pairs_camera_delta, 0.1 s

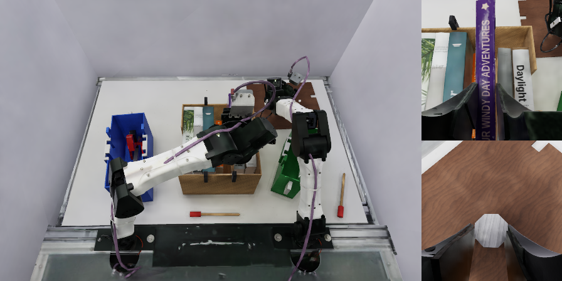R 342 -188 1161, 60 -33 73, 74 58 -34, 32. L 67 -54 783, -1 -62 79, 100 1 2, 22. Camera 944, 0 -51 -86

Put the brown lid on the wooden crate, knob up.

R: grip=-32 | L: position x=-2 y=+4 z=+18 rotation rx=-2.0 ry=+2.0 rz=-1.7 grip=-22
